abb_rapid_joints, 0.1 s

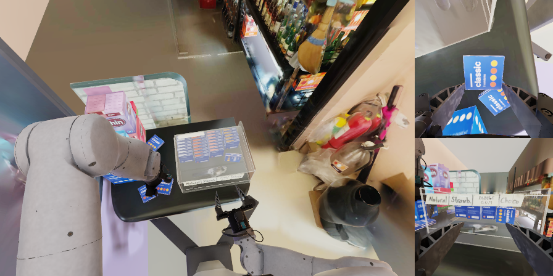R joints -94 -51 15 -90 8 -40 -63, 299 -94 82, 98 18 0, 18 -98 0, 77. L joints 165 88 -94 -91 -73 1 -14, 374 188 34, 2 1 -100, -96 27 -1, 67. Camera 115 6 868, 48 -6 -88, -12 -99 0
T_ROB_R: MoveAbsJ [-93.9,-50.7,15.1,-89.7,7.7,-39.7,-63.4], vmax, fine, tool0;
T_ROB_R: g_MoveTo 77.2;
T_ROB_L: MoveAbsJ [164.5,88.1,-94.3,-91.1,-72.8,0.9,-14.5], vmax, fine, tool0;
T_ROB_L: g_MoveTo 67.3;

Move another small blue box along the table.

T_ROB_R: g_MoveTo 76.7;
T_ROB_L: MoveAbsJ [163.1,86.8,-96.2,-100.9,-78.4,5.5,-7.6], vmax, fine, tool0;
T_ROB_L: g_MoveTo 64.4;
